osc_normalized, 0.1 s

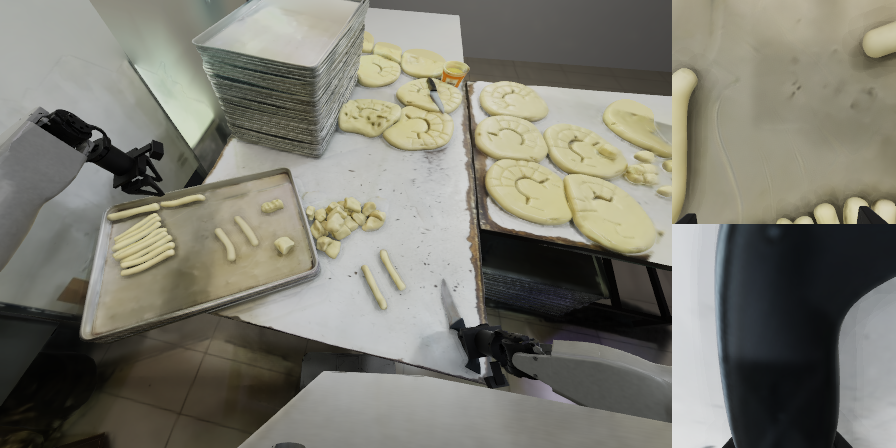R 231 -305 21, 25 4 -97, -17 98 -1, 30. L 558 584 250, 11 -25 -96, -90 -43 0, 56. Base. Head 2 60. Camera 156 65 765, 50 2 -87, 4 -100 0

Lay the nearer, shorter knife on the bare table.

[0.013, 0.006, -0.005, 0.002, -0.009, 0.001, 0.43, 0.000, 0.000, 0.000, 0.000, 0.000, 0.000, -0.27, 0.000, 0.000, 0.000, 0.000, 0.000]
